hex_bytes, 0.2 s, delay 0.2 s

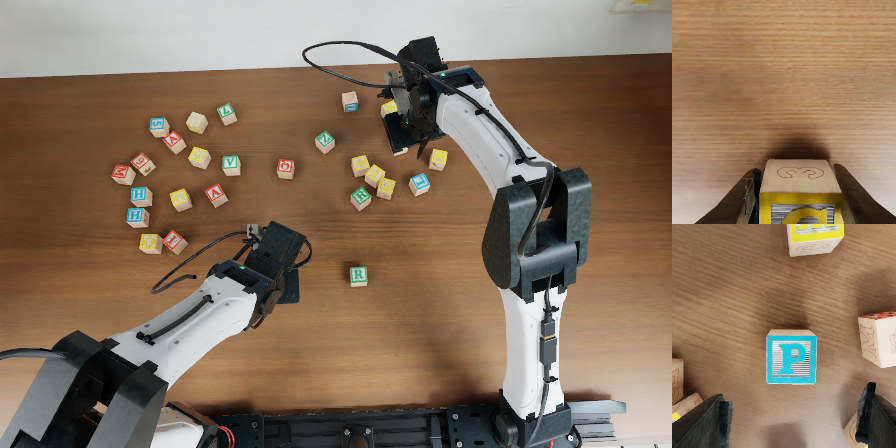R 131 722 459, -10 95 29, 95 0 32, 57. L -115 776 186, -3 95 30, 100 1 5, 29. Camera 793, -1 93 36, 100 1 0

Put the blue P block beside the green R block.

8288048B17FA83A7FE6678387F471C7BD86D7EA8AD
